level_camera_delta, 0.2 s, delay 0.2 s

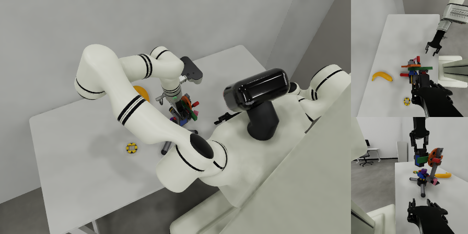R 192 933 570, -81 58 -14, -17 0 99, 44. L 13 781 542, 13 98 17, 57 7 -82, 45. Camera 1035, 0 83 56, 100 0 0

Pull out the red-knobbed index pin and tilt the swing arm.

R492479518499501487474 L495473495504500495500
